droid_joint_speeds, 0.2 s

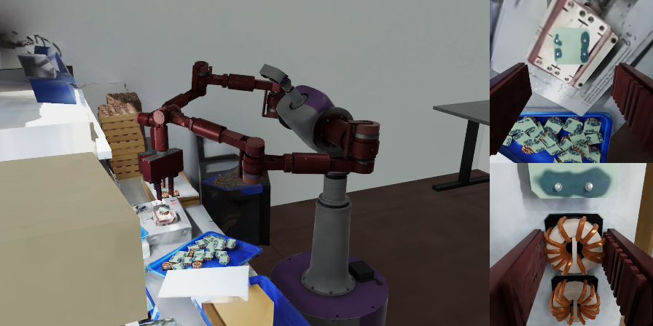R joints 47 73 -20 -57 106 79 -55, 731 -256 70, 0 1 -100, 100 5 0, 32. L joints -43 106 -17 -32 -78 101 10, 758 60 166, 0 0 -100, -83 -55 0, 51. Base. Head 0 55. Camera 1014 1666 873, -31 -89 -34, -94 33 0

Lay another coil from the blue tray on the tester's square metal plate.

[0.00, -0.02, -0.01, -0.01, 0.00, -0.01, -0.01, 0.73, -0.21, -0.12, -0.12, -0.21, -0.07, 0.24, -0.11, 0.44, 0.000, 0.000, 0.00, 0.00, 0.00]
